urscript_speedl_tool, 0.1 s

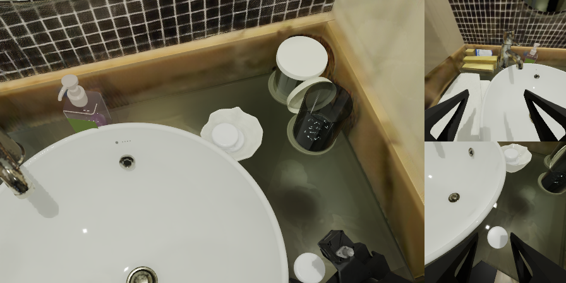R 139 583 96, -46 73 51, 76 2 65, 59. L -282 462 27, -36 36 86, 93 0 38, 99. Camera 622, 0 89 45, 100 0 0

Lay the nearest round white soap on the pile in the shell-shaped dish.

speedl(in_tool([0.000, 0.000, 0.000, 0.00, 0.00, 0.00]), a=5) # right
rq_move(101) # right
speedl(in_tool([0.000, 0.000, 0.000, 0.00, 0.00, 0.00]), a=5) # left
rq_move(2) # left
